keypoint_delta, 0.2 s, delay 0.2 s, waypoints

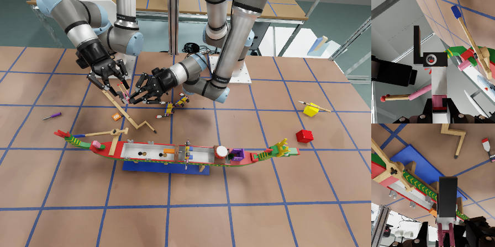R -208 449 390, 52 68 -51, 63 10 77, 48. L -161 458 359, -79 8 -61, 40 82 -40, 18. Camera 706, 6 86 50, 100 -6 0

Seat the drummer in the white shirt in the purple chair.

R497494503496500496501501504 L500500500493484507508514492
